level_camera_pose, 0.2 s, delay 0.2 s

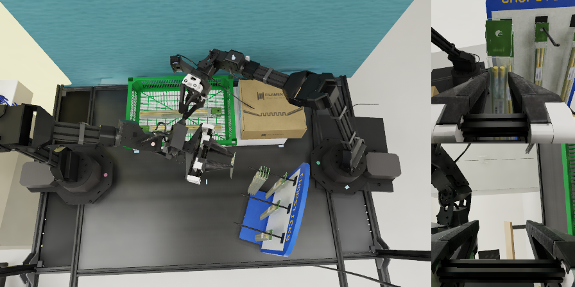R -97 799 375, -49 13 -86, 7 99 11, 56. L 37 722 202, 97 0 -25, -25 5 -97, 21. Camera 1032, 0 95 33, 100 0 0
R476700344451513414507599511056 L509680301597500475475505403021

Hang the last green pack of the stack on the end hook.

L513687298596501473473501404000
